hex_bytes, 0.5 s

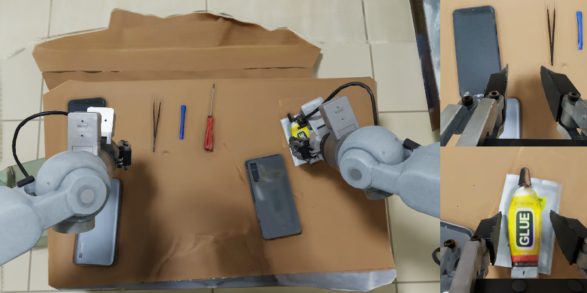R 160 1193 430, -23 87 44, 89 0 46, 48. L -188 1099 379, 2 87 50, 100 0 -5, 31. Camera 1211, 0 95 32, 100 0 0

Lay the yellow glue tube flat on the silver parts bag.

85B84065B7FE7F880677F800800800800800800AB2
